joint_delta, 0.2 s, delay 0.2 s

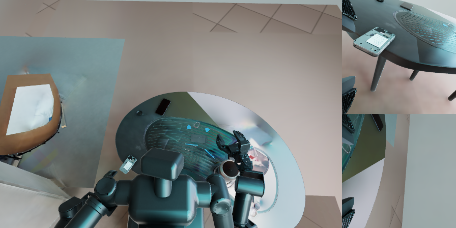R joints 29 -14 -54 -159 -44 58 26, 370 -337 212, 93 25 -28, 25 -97 -1, 82. L joints 96 30 39 -133 -39 -31 6, 132 293 20, 71 -44 -55, -65 -11 -75, 71. Camera -109 -35 1261, 49 1 -87, 3 -100 0

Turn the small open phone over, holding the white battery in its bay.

L344463415609125498816501
